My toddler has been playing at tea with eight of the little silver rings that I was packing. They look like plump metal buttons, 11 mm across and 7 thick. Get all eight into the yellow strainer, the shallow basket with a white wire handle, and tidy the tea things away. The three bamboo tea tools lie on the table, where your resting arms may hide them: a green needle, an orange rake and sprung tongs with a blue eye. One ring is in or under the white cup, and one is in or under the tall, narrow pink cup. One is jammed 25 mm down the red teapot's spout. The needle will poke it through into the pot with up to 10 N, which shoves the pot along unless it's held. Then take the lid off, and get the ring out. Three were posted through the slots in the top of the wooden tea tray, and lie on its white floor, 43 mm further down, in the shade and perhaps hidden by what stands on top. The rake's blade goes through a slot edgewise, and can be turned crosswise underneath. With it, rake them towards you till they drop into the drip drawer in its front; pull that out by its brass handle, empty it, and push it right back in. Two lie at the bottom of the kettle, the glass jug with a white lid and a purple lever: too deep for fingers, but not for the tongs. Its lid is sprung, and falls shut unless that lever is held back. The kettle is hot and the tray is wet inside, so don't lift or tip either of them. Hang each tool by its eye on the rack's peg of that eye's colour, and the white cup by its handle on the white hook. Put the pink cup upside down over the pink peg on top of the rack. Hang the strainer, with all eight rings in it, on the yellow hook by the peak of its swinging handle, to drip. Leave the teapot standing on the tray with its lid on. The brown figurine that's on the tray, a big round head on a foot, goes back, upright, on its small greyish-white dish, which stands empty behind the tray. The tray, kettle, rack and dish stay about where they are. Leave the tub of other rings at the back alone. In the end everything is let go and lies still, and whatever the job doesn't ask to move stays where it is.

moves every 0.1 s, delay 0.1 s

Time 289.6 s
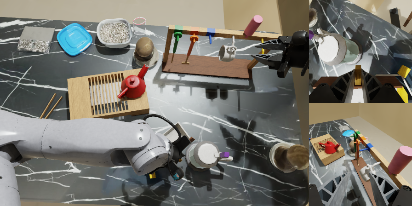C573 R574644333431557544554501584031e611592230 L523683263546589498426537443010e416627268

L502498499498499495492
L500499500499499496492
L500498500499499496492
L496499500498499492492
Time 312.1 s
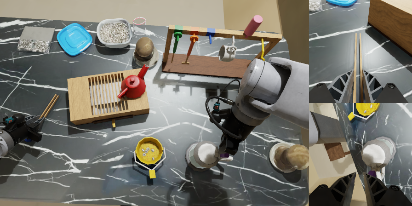C573 R549667265483588455539548579006e589557245 L401711303532571563589500455014e375601219

R500513499 L500469503
R501516500 L501465501
R500513499 L500469503
R500511499 L500485503
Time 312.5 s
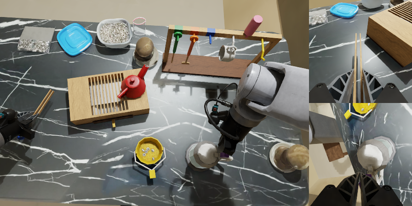C573 R550673265483588455539548578000e589560248 L401699304532571563589500455014e374596211

R500512500 L500496501
R503508499 L501498500
R505502498 L501498500
R511498497501500503500 L501498501
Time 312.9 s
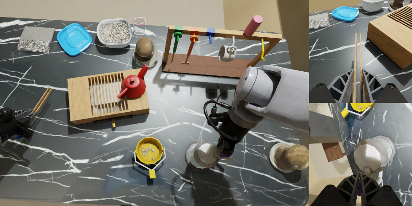C573 R551676265483587455539548578000e590563249 L401697304532570563589500455014e374595209

R515496497502500507500
R515498497502501513500
R514500498502501517500
R514503498502501518500
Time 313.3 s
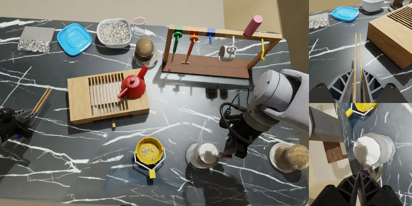C573 R556675264471586457531551580000e596564243 L401697304532570563589500455014e374595209

R513505498503501518500
R512507498503502517500
R510507497501502514500
R508507497501501511500
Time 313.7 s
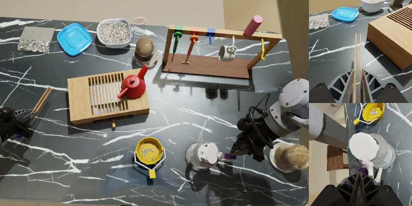C573 R560677263452579461519552583000e603571236 L401697304532570564589500455014e374595209

R505505498500500506500
R503504498500501505500
R503504499501500506500
R503505499501500506500
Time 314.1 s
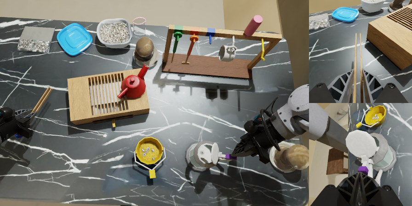C573 R562678263442573463513553584000e606576234 L401697304532570564589500455014e374595209

R503505498500500506500
R503505498500501506500
R503505498500501505500
R502503498500500503500
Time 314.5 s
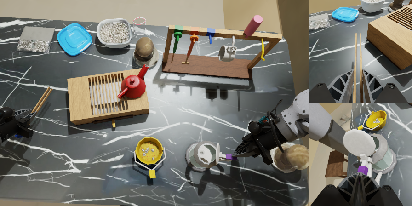C573 R563680262436568464508552585000e607579233 L401697304532570564589500455014e374595209

R501501499
hold
hold
L510497497505505504500
L520493495511510507500
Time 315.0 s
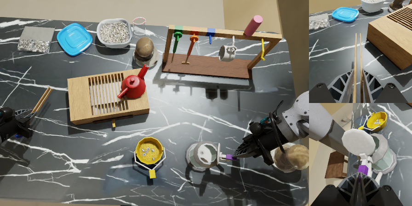C573 R564680262435567464507552585000e608580233 L402696304532569564589502454014e374595209

L526494492512511507500
L525495491512511508500
L527494491512511508500
L526494491512511507500
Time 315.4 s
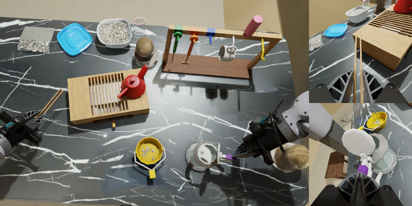C573 R564680262435567464507552585000e608581233 L411693302536560571578522442014e374594207

L526494491512511507500
L525494492511511508500
L527494492511511508500
L527493493512511507500
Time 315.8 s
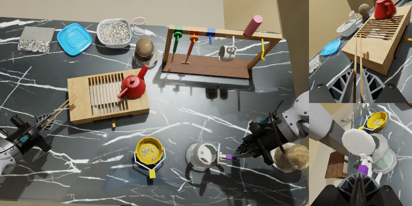C573 R564680262435567464507552585000e608581233 L421689299541551575564543436014e374594207

L528494491512512507500
L527494492512512507500
L527494492512511507500
L527494492512511507500
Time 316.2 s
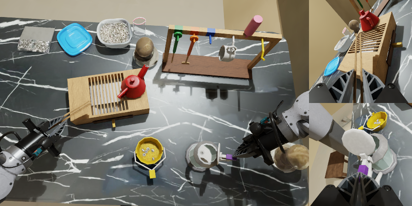C573 R564680262435567464507552585000e608581233 L432685296549541577546562437014e374595208

L527494492511512508500
L527494492512511508500
L527493493512511507500
L527495491511512507500
